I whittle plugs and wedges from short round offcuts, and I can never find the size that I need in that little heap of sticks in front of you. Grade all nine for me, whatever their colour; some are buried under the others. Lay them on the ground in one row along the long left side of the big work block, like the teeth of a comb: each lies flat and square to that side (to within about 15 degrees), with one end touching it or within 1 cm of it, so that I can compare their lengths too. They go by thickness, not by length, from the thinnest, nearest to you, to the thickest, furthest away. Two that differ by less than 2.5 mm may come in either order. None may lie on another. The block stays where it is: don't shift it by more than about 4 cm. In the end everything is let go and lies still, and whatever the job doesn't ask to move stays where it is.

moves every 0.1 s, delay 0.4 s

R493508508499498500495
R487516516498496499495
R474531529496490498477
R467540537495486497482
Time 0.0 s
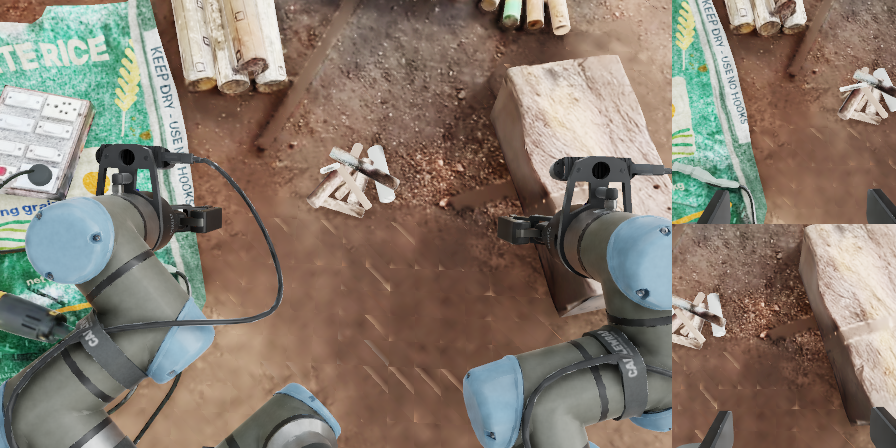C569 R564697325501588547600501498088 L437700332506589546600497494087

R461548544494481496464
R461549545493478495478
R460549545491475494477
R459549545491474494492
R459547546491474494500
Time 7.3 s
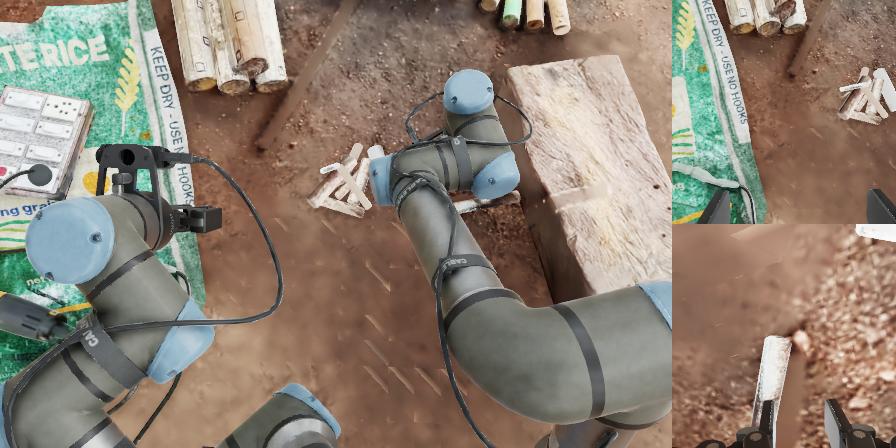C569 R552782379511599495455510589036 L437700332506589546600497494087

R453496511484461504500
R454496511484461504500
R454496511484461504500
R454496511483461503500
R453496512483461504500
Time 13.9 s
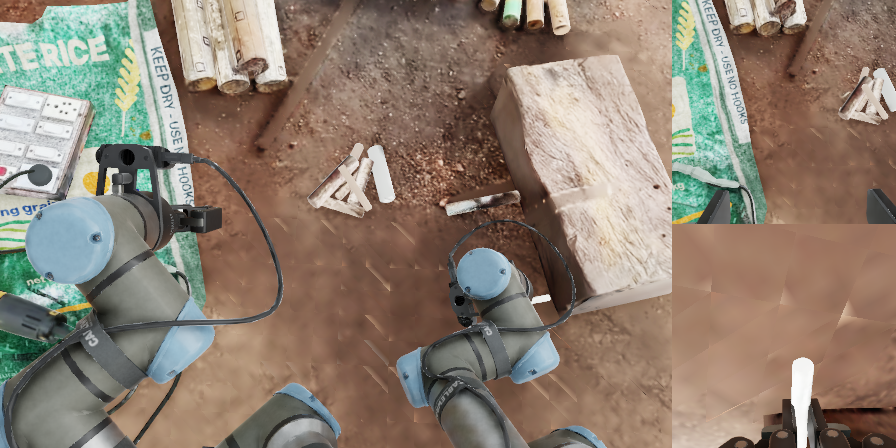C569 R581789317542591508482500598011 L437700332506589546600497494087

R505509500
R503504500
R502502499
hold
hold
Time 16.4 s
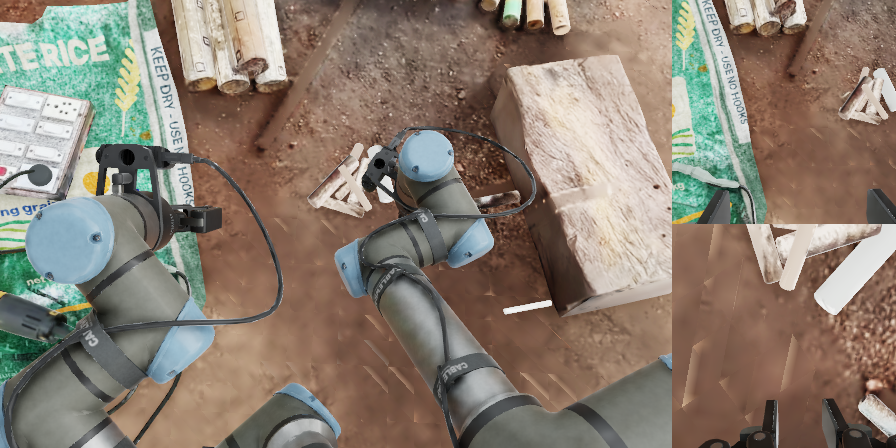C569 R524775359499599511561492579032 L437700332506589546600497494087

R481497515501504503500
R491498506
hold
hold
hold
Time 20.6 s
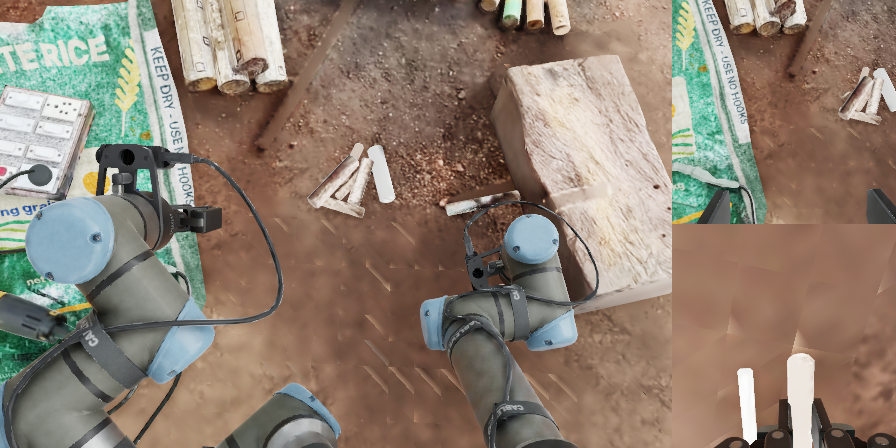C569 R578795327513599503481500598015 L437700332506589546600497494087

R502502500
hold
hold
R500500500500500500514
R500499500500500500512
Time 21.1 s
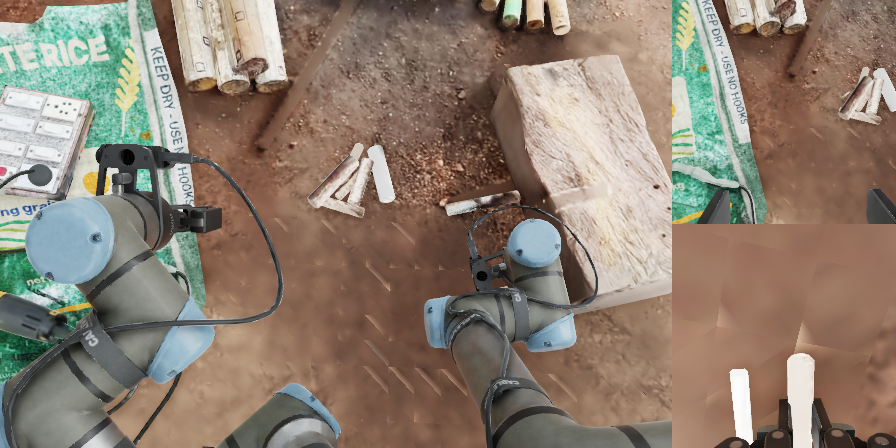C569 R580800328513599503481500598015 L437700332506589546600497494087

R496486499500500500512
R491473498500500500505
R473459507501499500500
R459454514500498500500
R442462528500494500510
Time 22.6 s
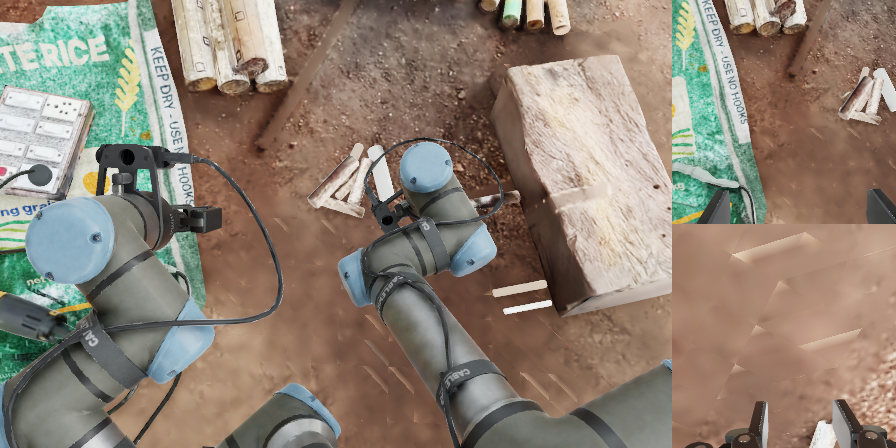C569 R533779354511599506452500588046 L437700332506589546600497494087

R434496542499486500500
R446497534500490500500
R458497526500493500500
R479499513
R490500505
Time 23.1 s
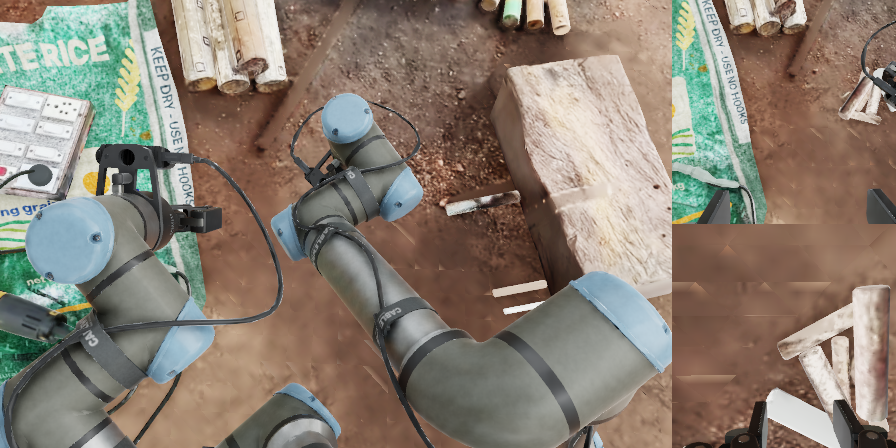C569 R502776375508599508430500571046 L437700332506589546600497494087

hold
hold
hold
R501520501
R502539502
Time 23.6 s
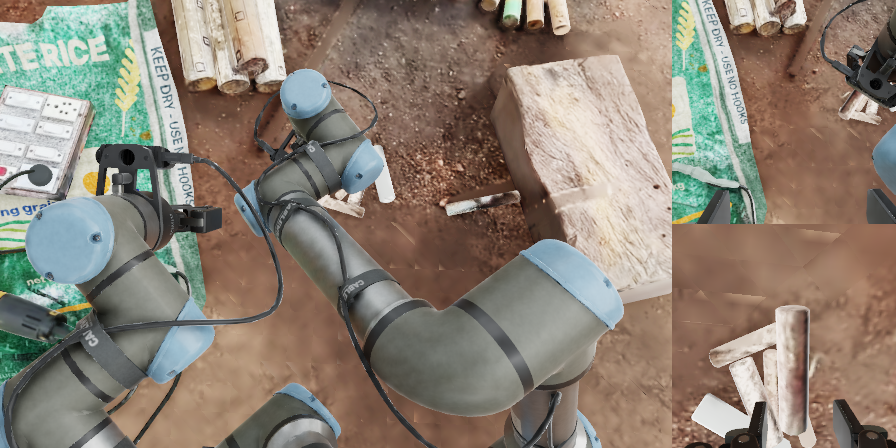C569 R488775384507599509424500565046 L437700332506589546600497494087

R504549503
R505545503
R504533503
R503525502
R502514502
R502511501
R501504501500500500460
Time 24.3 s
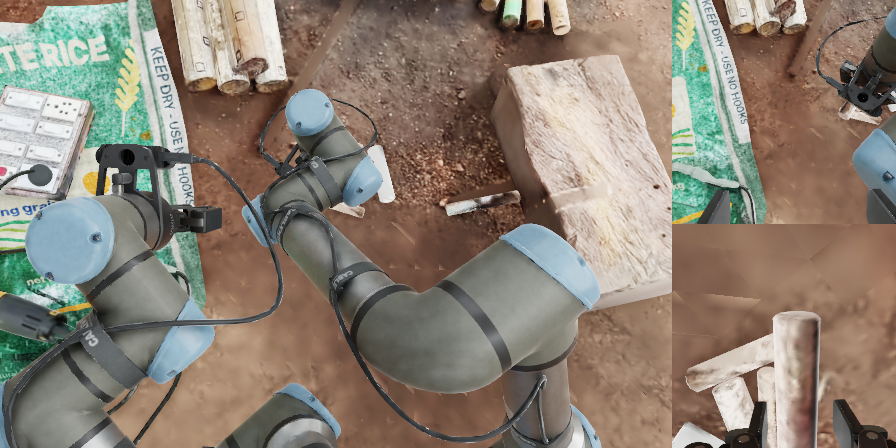C569 R489791385507599509424500565046 L437700332506589546600497494087

R501502500500500500460
R501500500500500500460
R501500500500500500468
R501500500500500500468
R501500500500500500468
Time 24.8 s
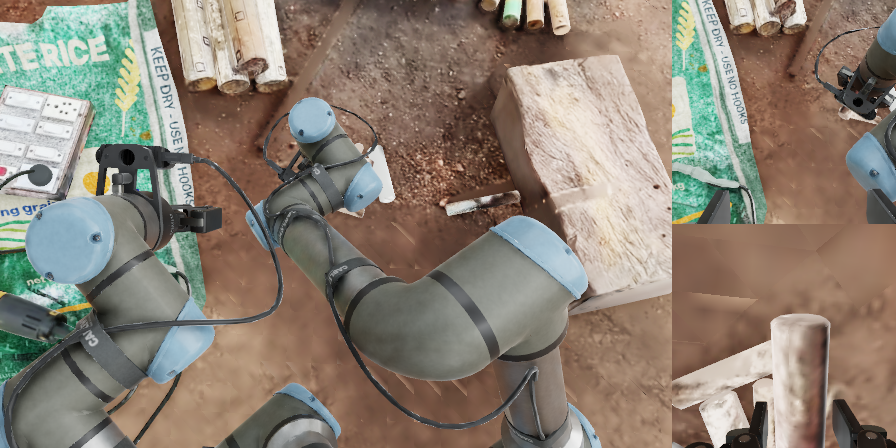C569 R489797385507599508424500565039 L437700332506589546600497494087

R501486500
R501473500
R518459505500504500490
R535456510500508500490
R558467516501517499490
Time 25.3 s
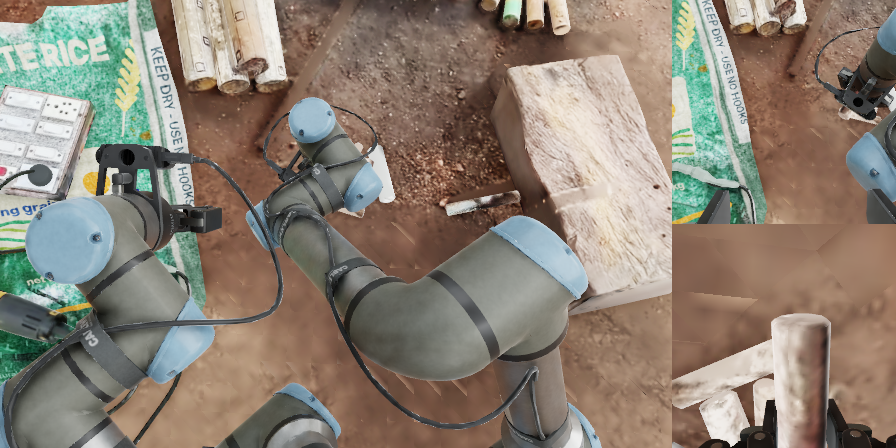C569 R490796385507599508424500565032 L437700332506589546600497494087

R568482519501522499490
R577496520501527499490
R577500520501528499490
R576505519501529499490
R576506520501527499490
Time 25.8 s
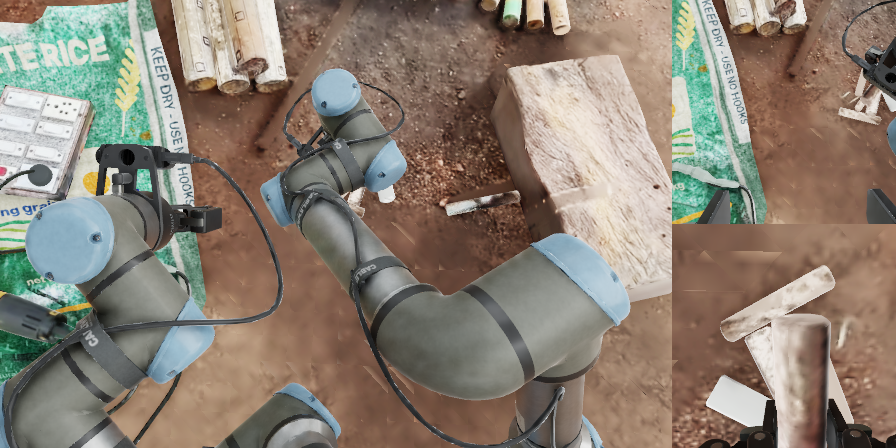C569 R504782388509599507434501575032 L437700332506589546600497494087

R573510519500521499490
R571514518500516499490
R557523514500508499490
R545528512501503500490
R526530507
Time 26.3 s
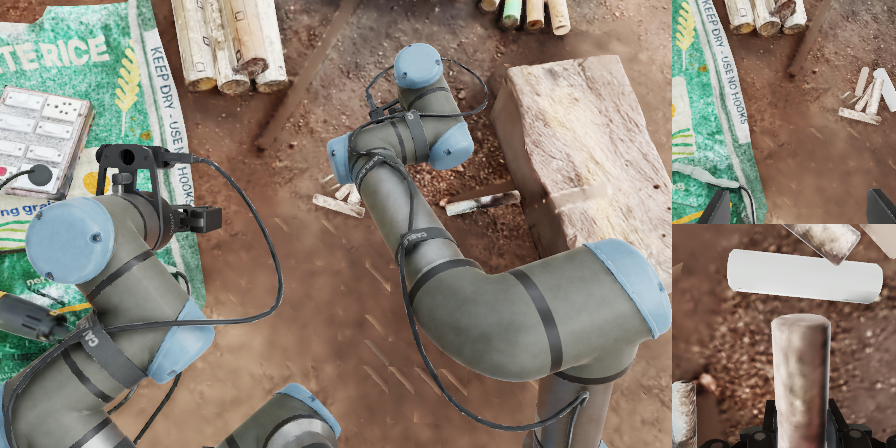C569 R540783397513599504472500596032 L437700332506589546600497494087

R518530504
R509524501
R508519502
R506511501
R505509501
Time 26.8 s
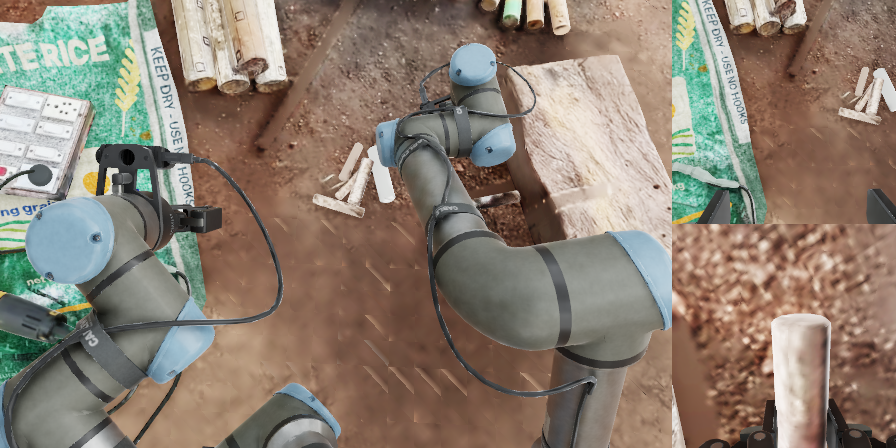C569 R561794402513599503481500598032 L437700332506589546600497494087

R502504501
R501503500
hold
hold
R500500500500500500514
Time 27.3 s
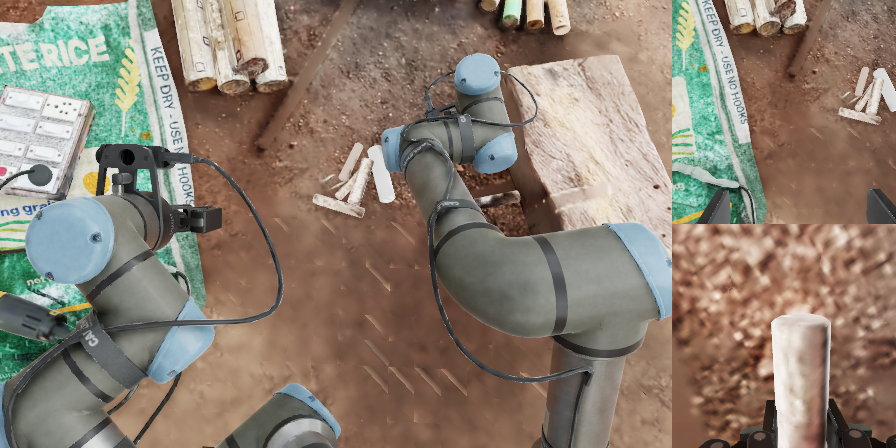C569 R564800403513599503481500598032 L437700332506589546600497494087

R500499500500500500510
R496488499500500500510
R492476499500500500506
R476461495
R463455492500501500500
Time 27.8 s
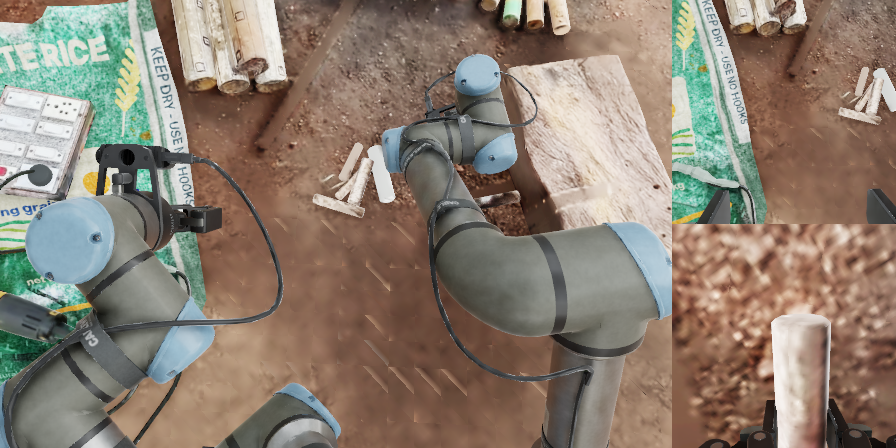C569 R565801403513599503481500598034 L437700332506589546600497494087

R445462484500506501500
R436474480500510503500
R428486477501513504500
R428492476501514505500
R428496475501516505500
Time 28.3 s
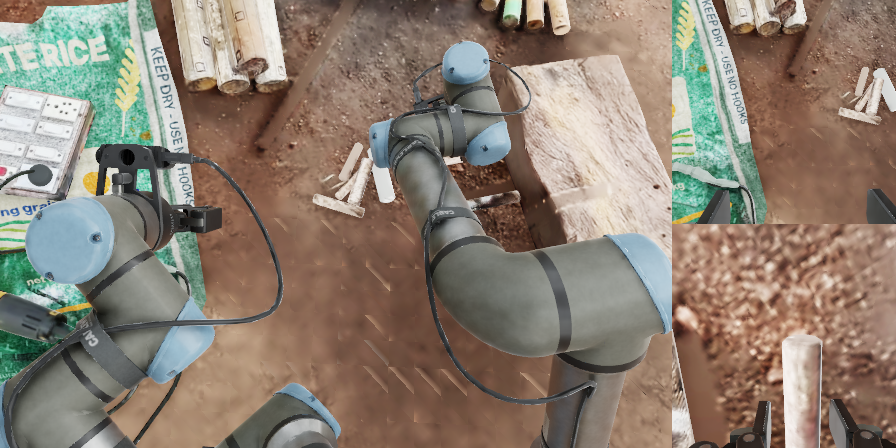C569 R555788400513599502483500598042 L437700332506589546600497494087

R429496475500517505500
R428496476500517505500
R428497476500517505500
R430497476501515505500
R433497477501513504500
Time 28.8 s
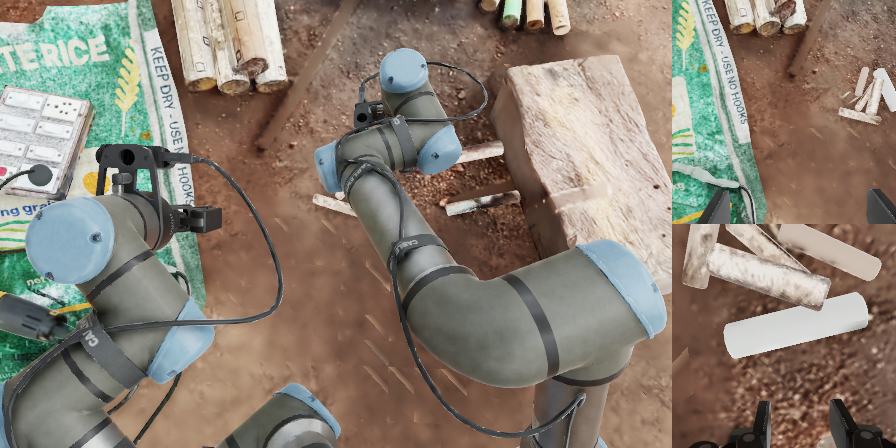C569 R523783390507600501505499600042 L437700332506589546600497494087

R446497481500509503500
R457497485500506502500
R478498493
R490498497
hold
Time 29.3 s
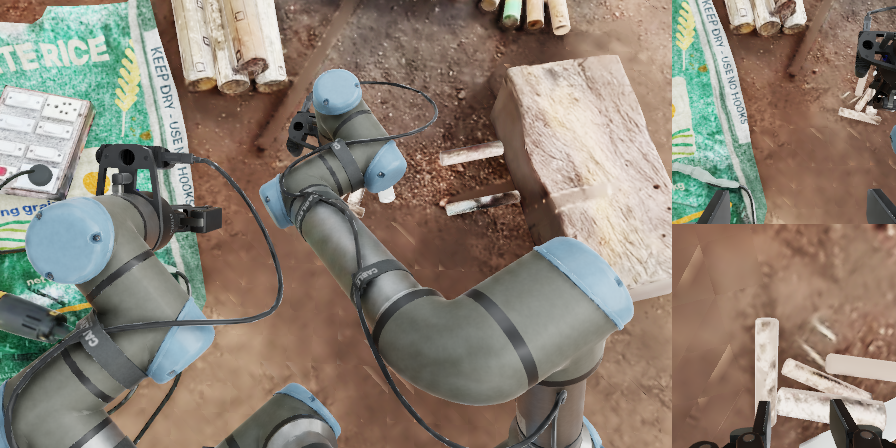C569 R492782379500600500529500596042 L437700332506589546600497494087

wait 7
R499519500
R499538500
R499549500
R499545499
R499534499
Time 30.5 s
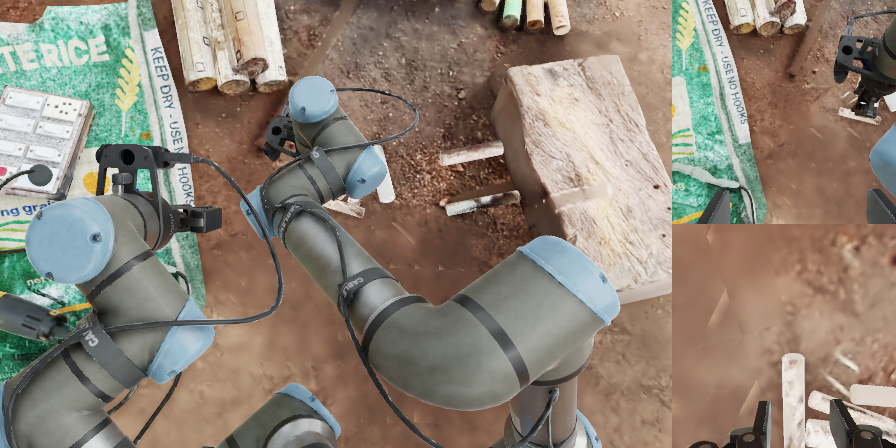C569 R484782377499600500532500595042 L437700332506589546600497494087

R500526499
R500516500
R500512500
R500506499500500500460
R500503499500500500460
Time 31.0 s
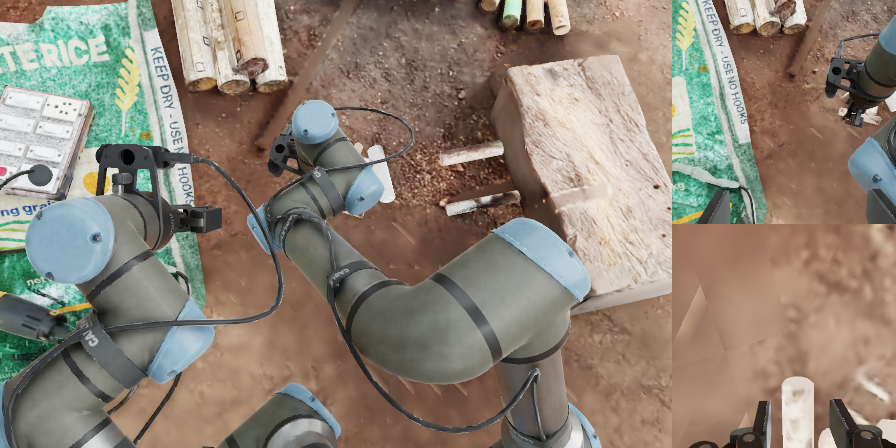C569 R484799377499600501532500595042 L437700332506589546600497494087

R500501499500500500460
R500500500500500500473
R500500500500500500478
R500500500500500500478
R500488500500500500478
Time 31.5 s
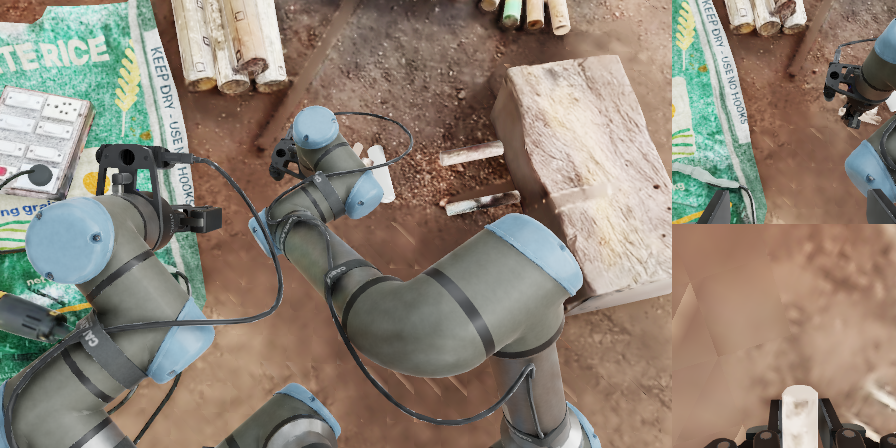C569 R484803377499600500532500595024 L437700332506589546600497494087

R500475500
R515460497500498500490
R530454494500495500490
R554464489500490500490
R566478487500487499490
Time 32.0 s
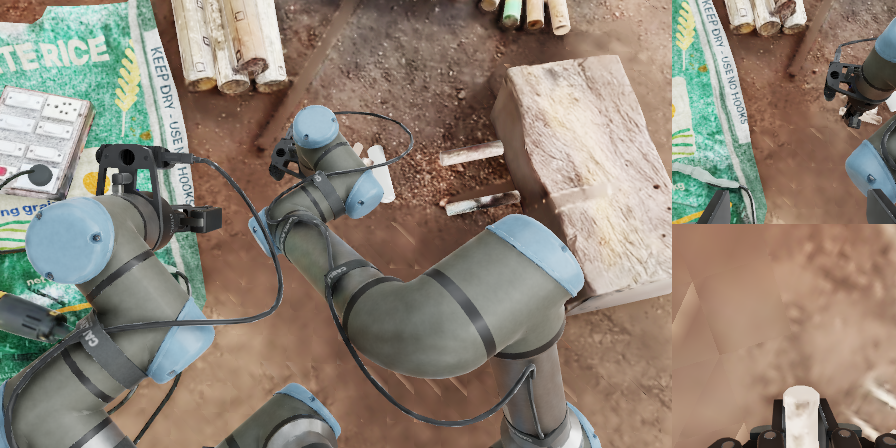C569 R484800376499600500532500595022 L437700332506589546600497494087

R575492485500484499490
R575495485500483499490
R576498485500481500490
R576499485500481499490
R575500485500483499490
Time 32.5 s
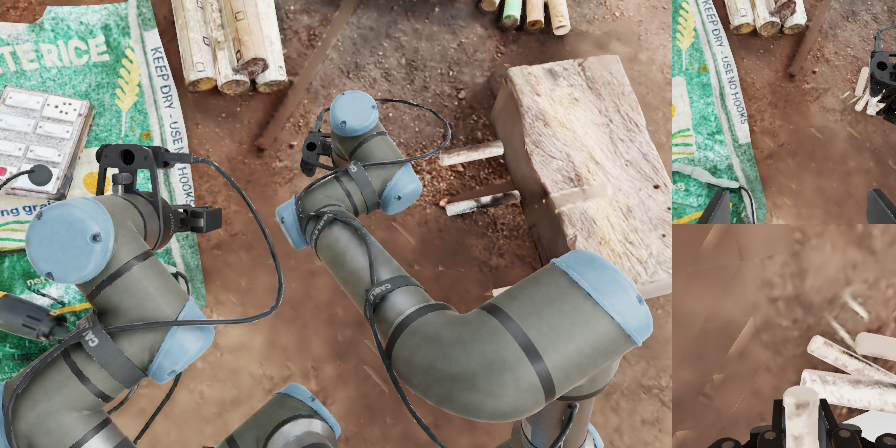C569 R503785372499600500519500598022 L437700332506589546600497494087

R575502484500485499490
R572507486500489500490
R568511488500492500490
R553520493500496500490
R540528496
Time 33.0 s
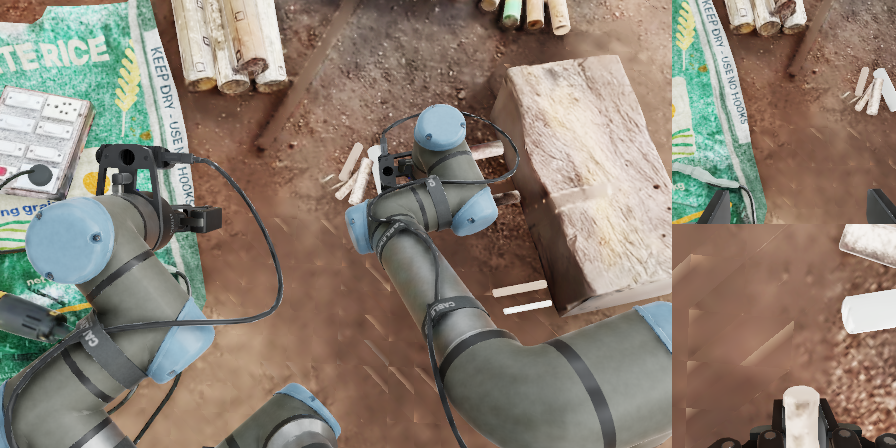C569 R537785365500600500491500600022 L437700332506589546600497494087

R524531499
R517529500
R510522501
R509518500
R507511500
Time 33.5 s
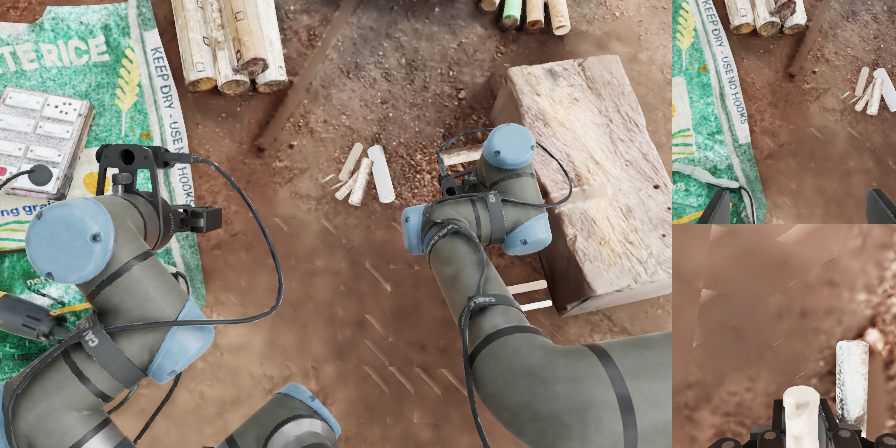C569 R562792361500600500481500598022 L437700332506589546600497494087

R506509500
R504505500
R502503500
hold
hold
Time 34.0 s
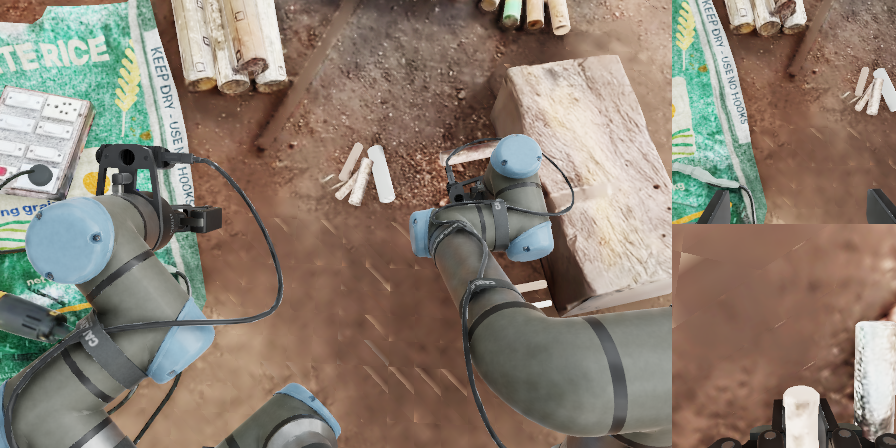C569 R566800361500600500481500598022 L437700332506589546600497494087

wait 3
R500499499500500500514
R500499499500500500511
R498487499500500500511
R495475499500500500505
R479459503501499500500
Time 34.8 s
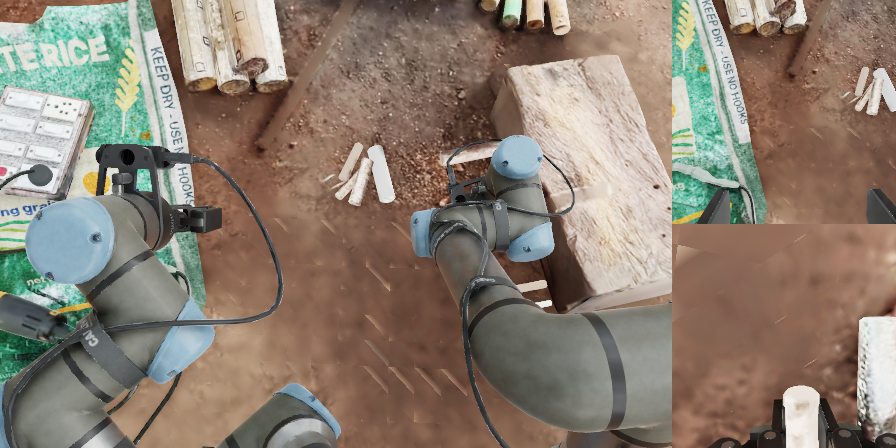C569 R567801361500600500481500598022 L437700332506589546600497494087

R465454507502497500500
R447462515507484501500
R439474519511473502500
R437486520514464503500
R442490518515463503500
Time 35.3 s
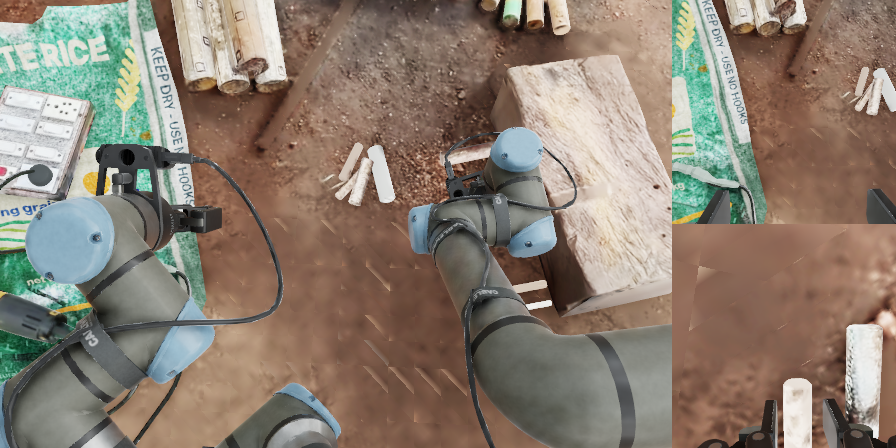C569 R563792361500600500480500598033 L437700332506589546600497494087

R445495517515462503500
R445495517515462503500
R443496518514464502500
R441497518514465502500
R448498515510473502500
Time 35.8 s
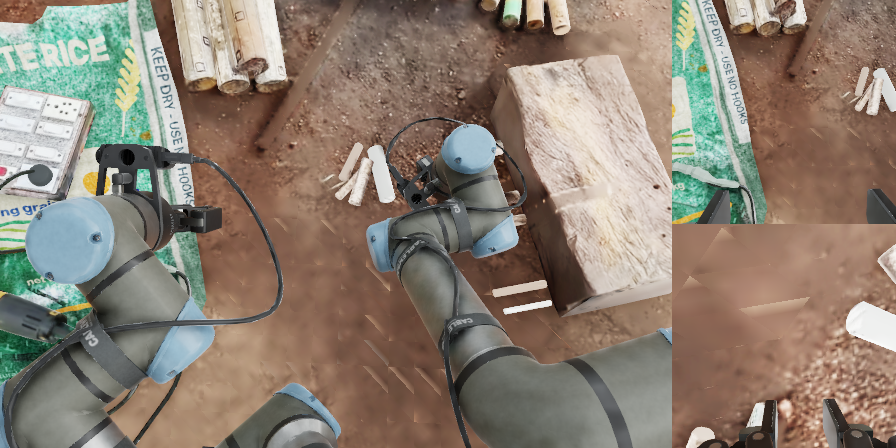C569 R537782370493598517439482577033 L437700332506589546600497494087

R457497513507481502500
R477498507503492501500
R489499503501497500500
hold
hold
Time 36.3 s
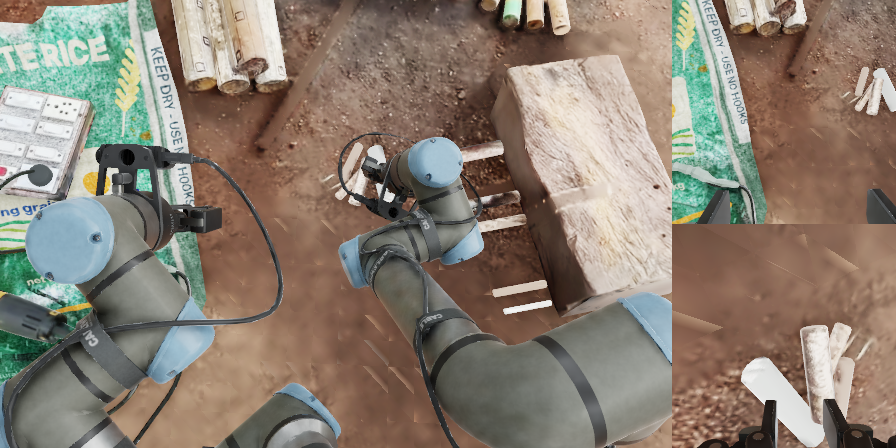C569 R513781378477593529411468532033 L437700332506589546600497494087

hold
hold
R495511502501499500504
R491523505502497500500
R489530506502497500500
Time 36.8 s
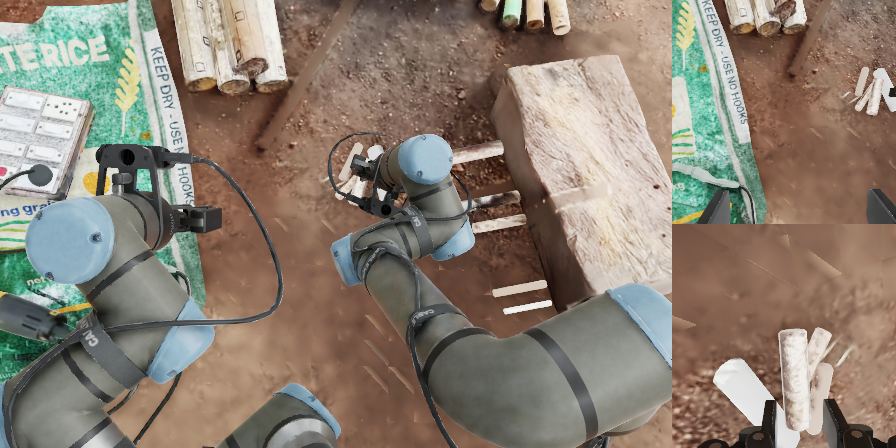C569 R509780379475592530409467527033 L437700332506589546600497494087

R490528505501497499500
R492523504
R494521505
R495517506
R495516506
R496513505
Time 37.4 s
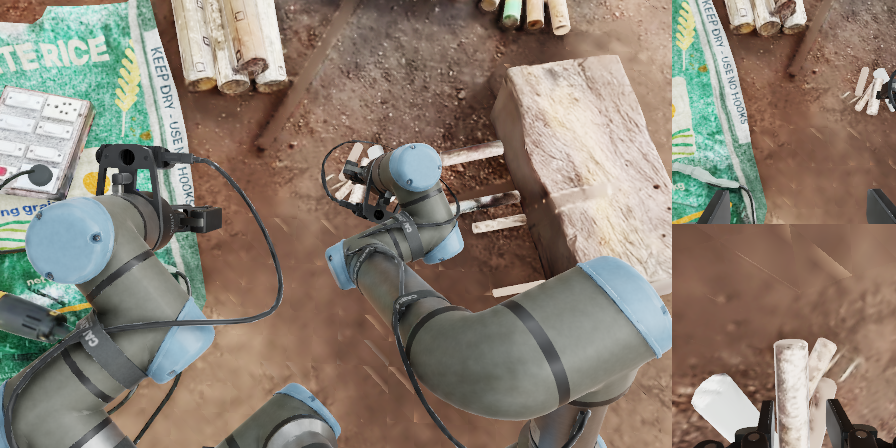C569 R505790381474592531409467523037 L437700332506589546600497494087

R496512504
R497509503
R497507502
R499503502500500500463
R500501501500499500463
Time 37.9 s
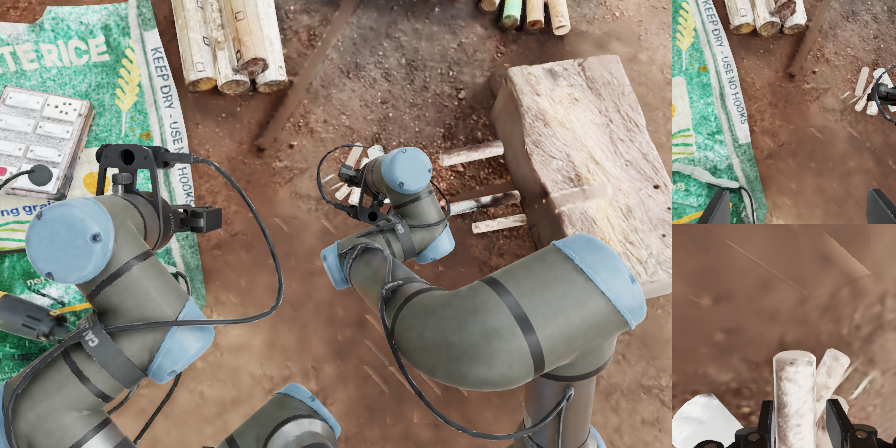C569 R503798384475592531408467523037 L437700332506589546600497494087

R500499500500499500463
R501500499500500500472
R500500500500500500472
R500500500500500500472
hold
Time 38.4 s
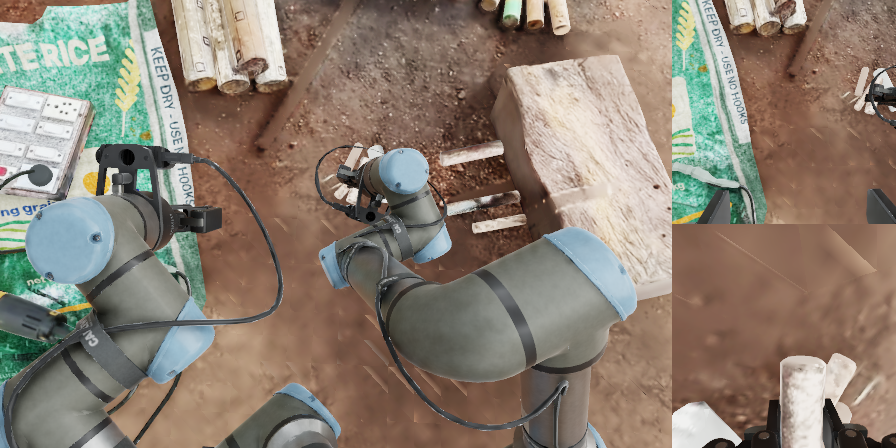C569 R502800385475592531408467522028 L437700332506589546600497494087

hold
hold
R500486500
R500472500
R519458502497508500490
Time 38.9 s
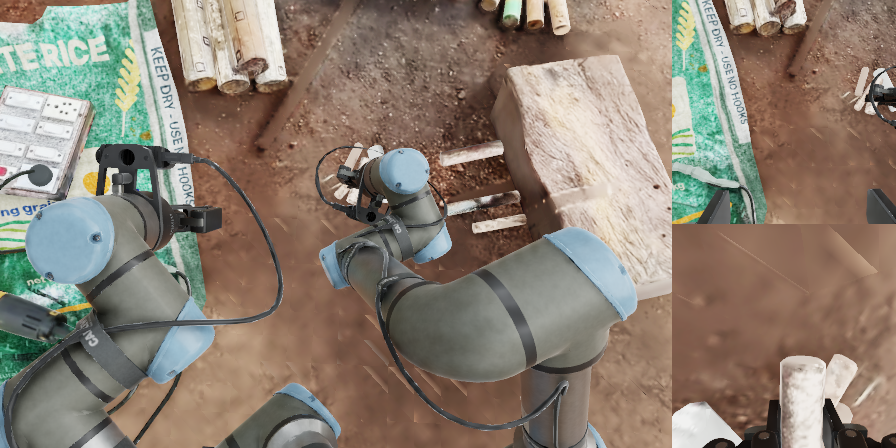C569 R502800384475592530408467522028 L437700332506589546600497494087

R538456503494517500490
R556467505490529499490
R559482504487536498490
R560495504485540497490
R558497504484540497490
R558500504485540497490
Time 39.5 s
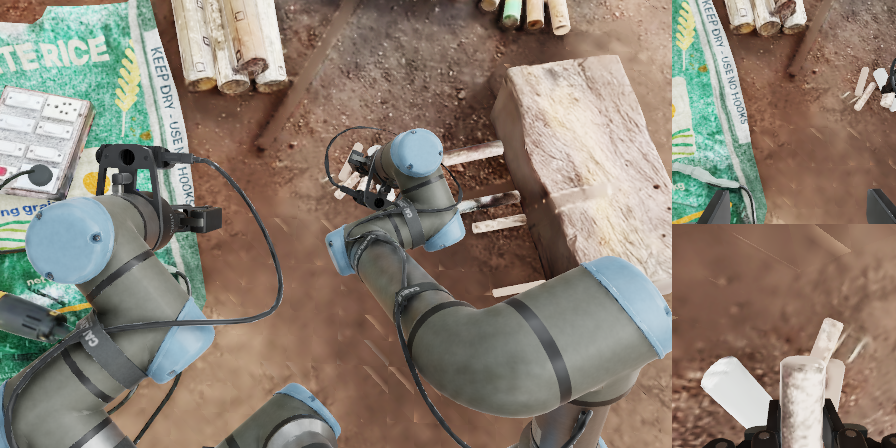C569 R510786385479593528412469536028 L437700332506589546600497494087

R560503504484540498490
R565508504487535498490
R570512505488530498490
R561521504493517499490
R550527505497507500490
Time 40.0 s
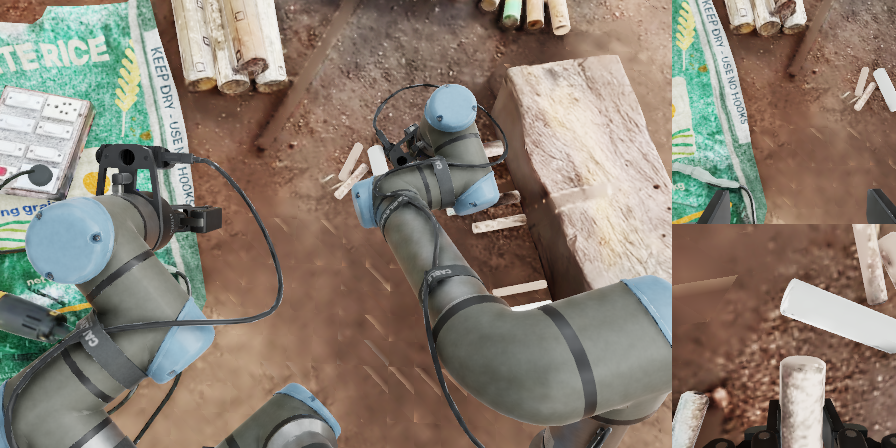C569 R537783386496599512451487586028 L437700332506589546600497494087

R529531503
R519532502
R510526501
R509520501
R507513500
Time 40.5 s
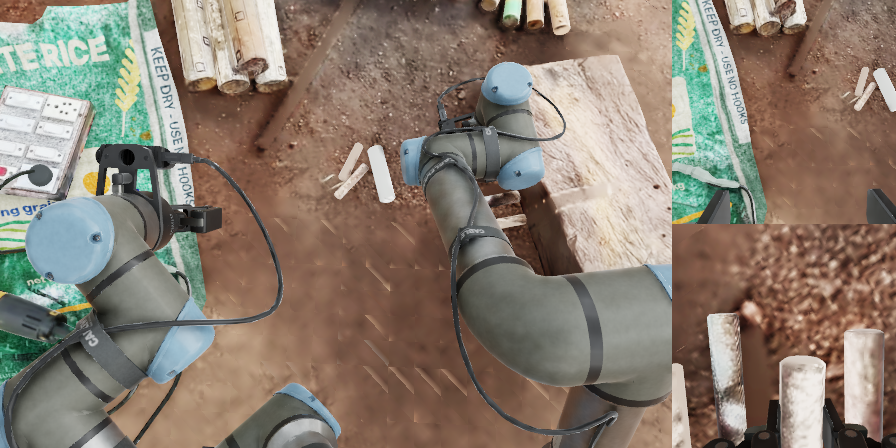C569 R564791388500600500482500598028 L437700332506589546600497494087

R505510500
R503506500
R502503499
hold
hold
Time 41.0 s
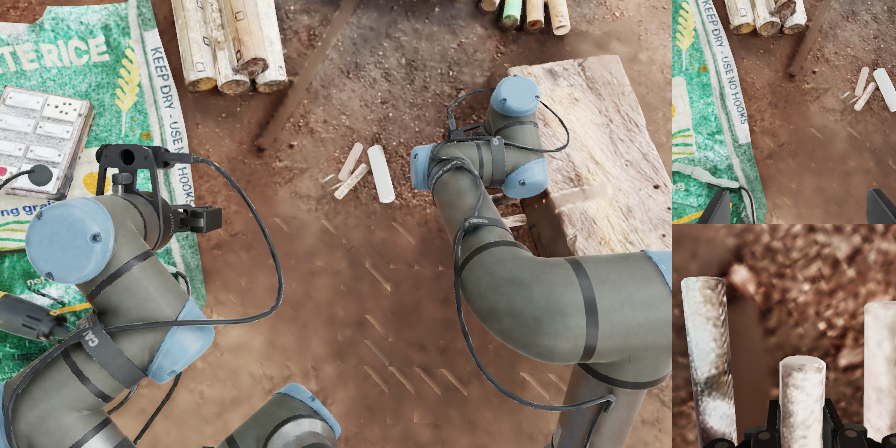C569 R569800389500600500481500598028 L437700332506589546600497494087

hold
R501500500500500499514
R501500500500500499511
R498486499500500499511
R494473498500500500506
R475459497500499500500
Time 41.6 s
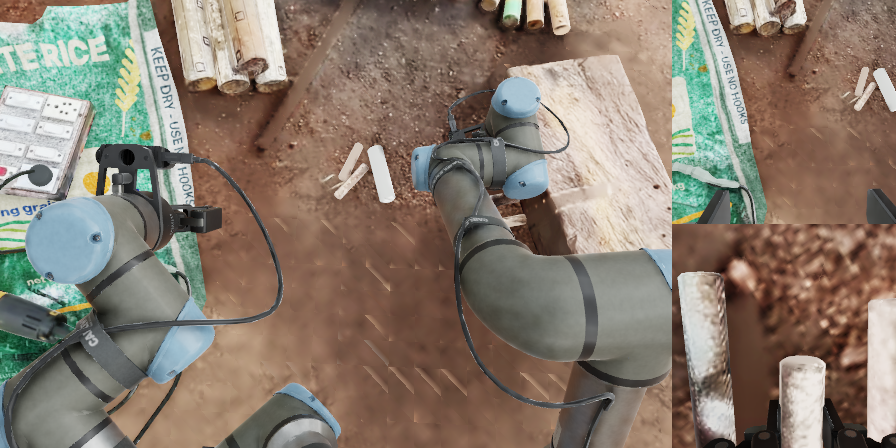C569 R569801389499600500481500598028 L437700332506589546600497494087

R459454497500497500500
R437463496500490500500
R428476495501484500500
R420490494500478500500
R421494493500476500500
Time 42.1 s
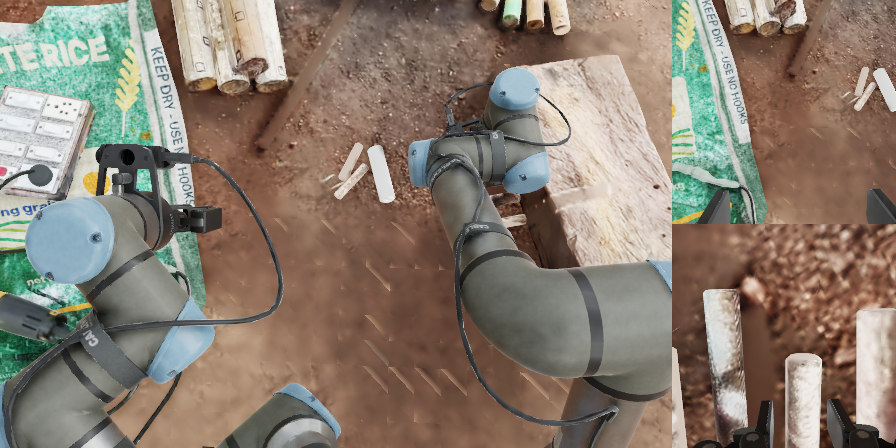C569 R565791388500600500481500598039 L437700332506589546600497494087

R421496493500474500495
R420496494501474500495
R421497494500476500495
R423497495500478500500
R438499495500484500500
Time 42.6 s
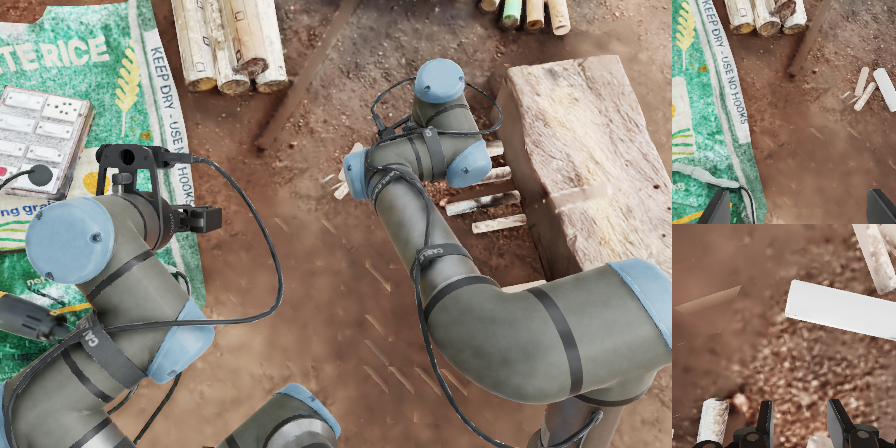C569 R531783385500600500453501589039 L437700332506589546600497494087

R451499496500489500500
R475500498500496500500
R489500499
hold
hold
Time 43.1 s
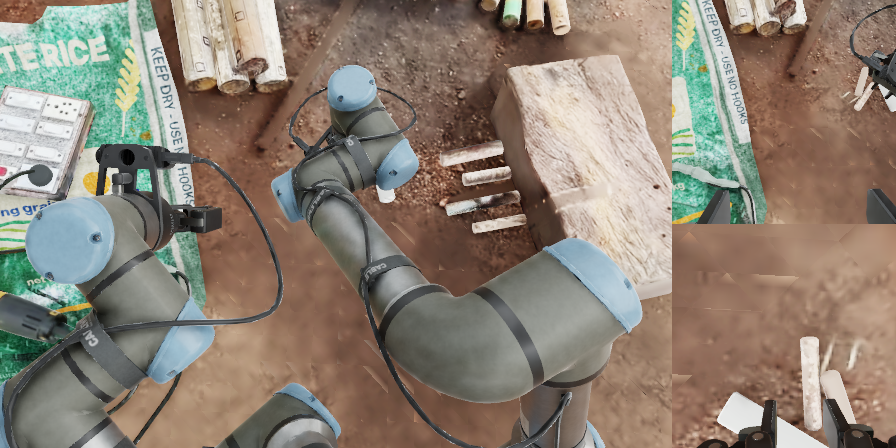C569 R499782383500600500427500568034 L437700332506589546600497494087

hold
R498518499
R498537499501499499500
R499548499
R500544500
R500533500
R500524500
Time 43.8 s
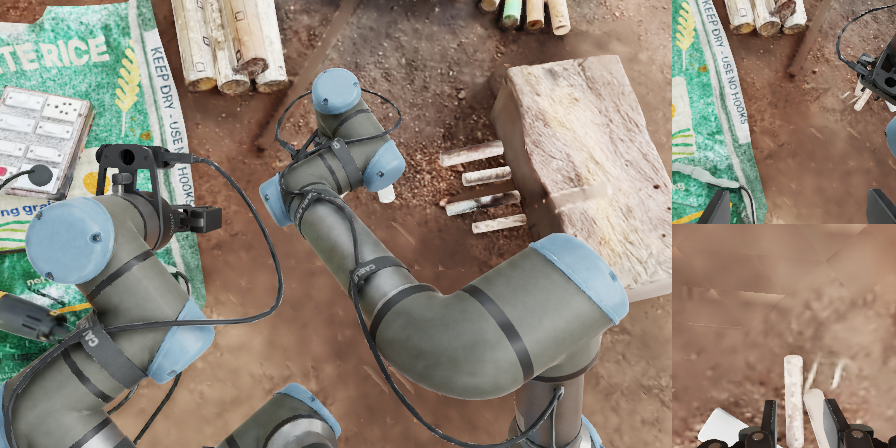C569 R494785383500600500425500566034 L437700332506589546600497494087

R500514500
R500510500
R500505500500500500466
R500502499500500500466
R501500499500500500467
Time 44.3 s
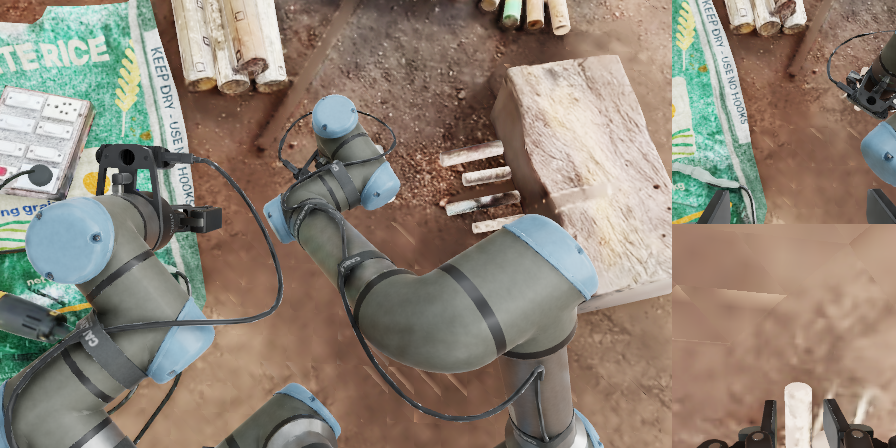C569 R494801383501600501425500566034 L437700332506589546600497494087

R500500500500500500481
R500500500500500500482
R500500500500500500482
R500486500
R500472500
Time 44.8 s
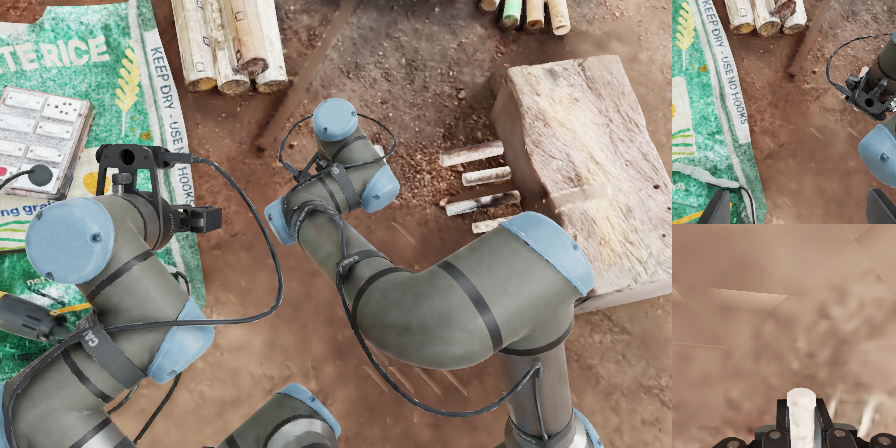C569 R494803383501600501425500566018 L437700332506589546600497494087

R515457491500503500490
R531454482500506500490
R553465469500512500490
R562479463500516500490
R568492458500521500490
R567495459501522501490
R568498459501523501490
